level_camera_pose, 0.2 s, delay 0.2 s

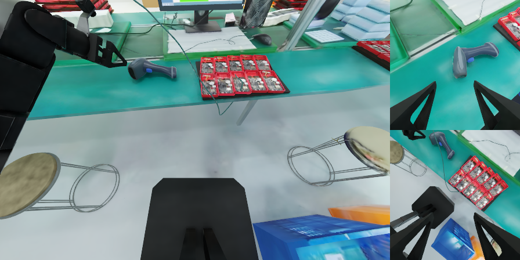R 164 -24 266, -31 93 21, 69 6 72, 79. L -278 209 401, 29 74 60, 90 0 -44, 74. Base. Camera 305, 0 87 50, 100 0 0
R541494316469593521569506572079 L431552350529574560590500456074 B500500500

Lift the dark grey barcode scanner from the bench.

R541494316469593521569506572080 L431552350529574560590500456075 B513485513
